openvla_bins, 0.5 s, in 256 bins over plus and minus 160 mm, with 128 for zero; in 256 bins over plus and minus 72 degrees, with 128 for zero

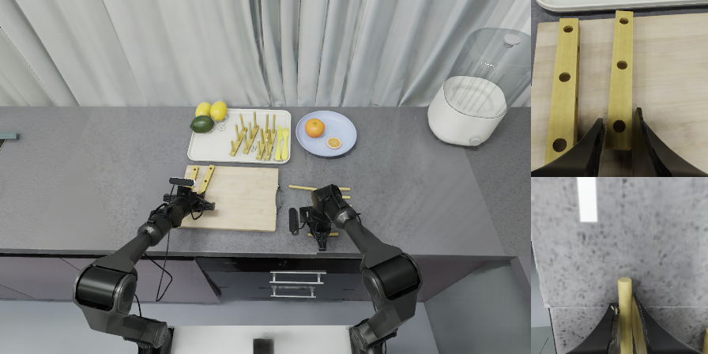R 159 172 999, 3 55 83, 0 -83 55, 8. L -215 62 1058, 18 -20 96, 97 17 -15, 18. Camera 942, -3 -56 -83

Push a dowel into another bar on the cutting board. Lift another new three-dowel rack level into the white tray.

104 80 103 161 127 150 0 127 123 118 131 129 128 0
